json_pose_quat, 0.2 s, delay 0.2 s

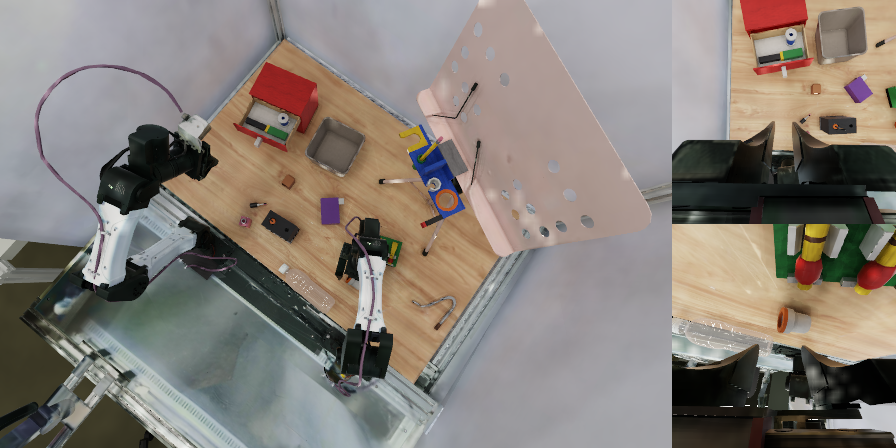R 193 -163 75, -22 3 -97, 35 -93 -10, 66. L 220 332 283, 74 2 -67, 3 -100 0, 25. Camera 170 -107 1087, 13 8 -99, 60 -80 1
{"right": {"position": [0.193, -0.163, 0.075], "rotation": [0.033, -0.977, -0.183, 0.108], "gripper": 0.066}, "left": {"position": [0.220, 0.332, 0.283], "rotation": [0.006, -0.914, -0.011, -0.406], "gripper": 0.025}}

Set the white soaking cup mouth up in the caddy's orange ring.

{"right": {"position": [0.197, -0.157, 0.085], "rotation": [0.006, -0.921, -0.379, 0.091]}, "left": {"position": [0.216, 0.329, 0.288], "rotation": [0.001, -0.912, -0.002, -0.409]}}
